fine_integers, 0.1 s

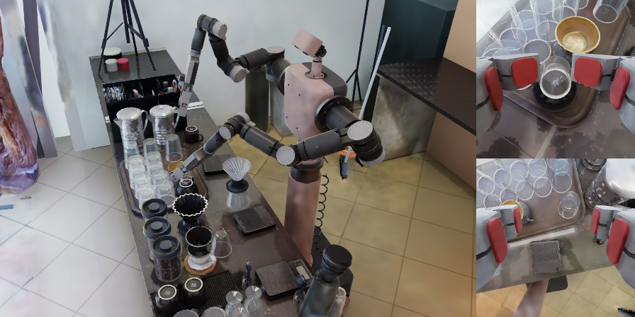R 499 -332 301, 29 -1 -96, -28 -96 -7, 106. L 575 -77 119, 32 -56 -76, -87 -49 0, 11. Camera 883 1471 1266, -29 -77 -56, -94 35 0
49910,-33207,30105,-30440,4483,-4492,10600,57514,-7699,11929,23023,-13416,8398,1061

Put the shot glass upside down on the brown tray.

49788,-33146,29861,-30448,4406,-4495,10594,57574,-7624,11030,23023,-13414,8371,0
